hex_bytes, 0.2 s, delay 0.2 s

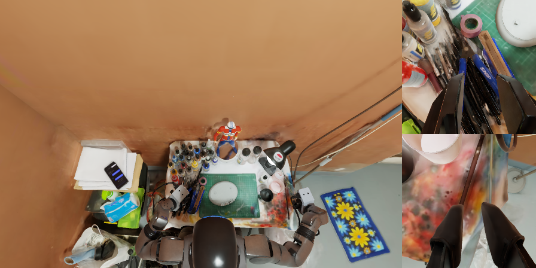R 440 1042 143, -15 86 48, 97 4 25, 18. L -75 997 165, 49 74 46, 68 0 -73, 29. Camera 1110, 0 90 43, 100 1 0

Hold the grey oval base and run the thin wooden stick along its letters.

7EC8218207EE7DF806CAA8F68A797E74B7458F1A73
